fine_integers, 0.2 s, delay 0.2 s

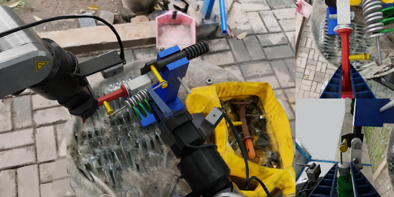R 467 -39 212, 82 57 9, 11 0 -99, 27. L 451 86 185, 20 -35 -92, -86 -51 0, 16. Camera 94 1 849, 50 -5 -87, 3 -100 7
46719,-3907,21247,-13788,6688,-8230,2664,45113,8551,18495,25102,-14312,5251,1564

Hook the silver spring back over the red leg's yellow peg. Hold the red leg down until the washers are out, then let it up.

46941,-3230,21313,-13405,7516,-9062,1580,45113,8546,18497,25121,-14300,5240,0
